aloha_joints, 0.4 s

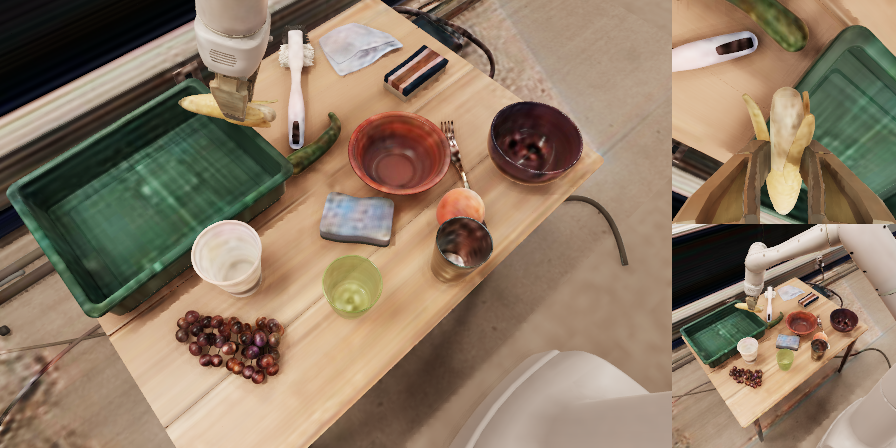R joints 18 50 26 65 -21 56 9, 716 70 132, 17 13 -98, -58 81 1, 39. Camera 297 271 618, 33 -31 -89, -69 -72 -1
[0.308, 0.876, 0.449, 1.140, -0.369, 0.981, 0.162, 0.24]

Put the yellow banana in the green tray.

[0.446, 0.929, 0.367, 1.117, -0.420, 0.949, 0.544, 0.00]
